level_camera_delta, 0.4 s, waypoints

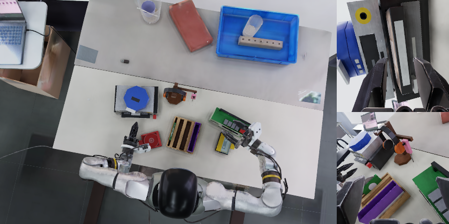R 242 1150 129, -73 30 61, 67 49 56, 77. L -139 1268 150, 23 23 94, -15 97 -20, 26. Camera 1333, 0 99 16, 100 0 0

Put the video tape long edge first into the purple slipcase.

R500500500500500500501 L481509501517473485501
